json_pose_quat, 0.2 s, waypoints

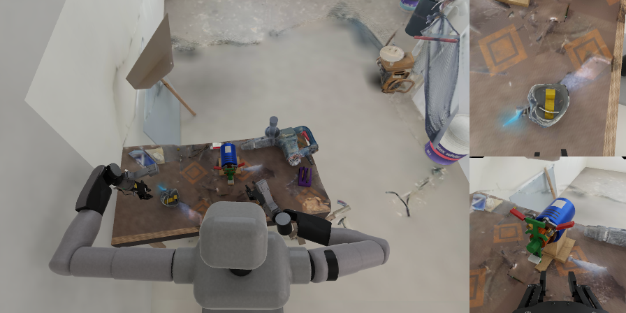R 388 -47 191, 80 47 -37, 51 -86 0, 30. L 366 438 162, 11 -29 -95, -94 -34 -1, 28. Camera -120 -3 1292, 52 3 -85, 1 -100 -3
{"right": {"position": [0.388, -0.047, 0.191], "rotation": [0.146, -0.799, -0.219, -0.541], "gripper": 0.030}, "left": {"position": [0.366, 0.438, 0.162], "rotation": [0.086, 0.809, -0.566, 0.129], "gripper": 0.028}}

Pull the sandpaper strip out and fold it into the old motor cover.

{"done": true}
